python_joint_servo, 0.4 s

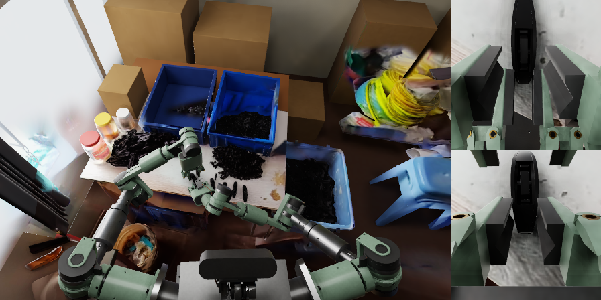R joints 154 -111 -131 -75 3 91 47, 473 142 21, 66 27 -70, 37 -93 0, 18. L joints 17 87 -43 -75 -62 113 -95, 504 156 56, 0 1 -100, 41 -91 -1, 30. Camera -117 36 1188, 56 -3 -83, -2 -100 1
right.servo_j([2.682, -1.941, -2.280, -1.307, 0.056, 1.595, 0.815])
right.gripper.move(0.018)
left.servo_j([0.294, 1.513, -0.756, -1.313, -1.081, 1.979, -1.662])
left.gripper.move(0.030)

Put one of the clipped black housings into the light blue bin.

right.gripper.move(0.013)
left.servo_j([0.339, 1.373, -0.810, -1.415, -1.115, 2.020, -1.603])
left.gripper.move(0.032)
